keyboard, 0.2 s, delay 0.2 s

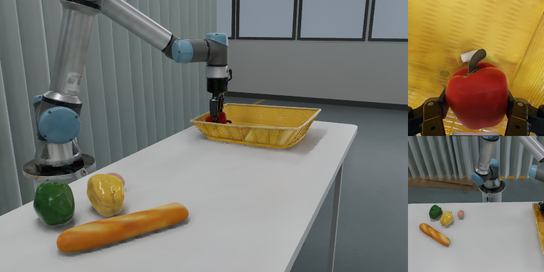R 46 343 1401, 0 100 0, -22 0 -97, 65. Camera 393, 0 27 96, 100 0 0

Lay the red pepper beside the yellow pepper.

> r33 x41
